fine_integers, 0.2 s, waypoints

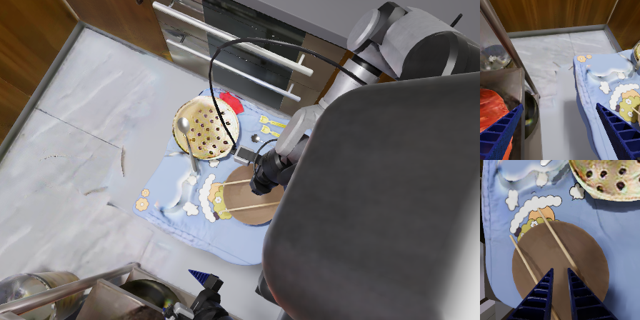R 186 -114 84, 34 27 -90, 2 -96 -28, 21. L 233 218 205, 79 -12 -60, -15 -99 1, 103. Camera 166 16 1093, 8 -17 -98, -90 -43 0
18582,-11354,8402,-28168,351,-4997,2115,23327,21761,20513,27360,-1950,13697,10340

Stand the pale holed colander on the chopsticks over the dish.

20074,-13859,8070,-27133,3457,-5621,2210,23327,21761,20513,27360,-1950,13697,10340
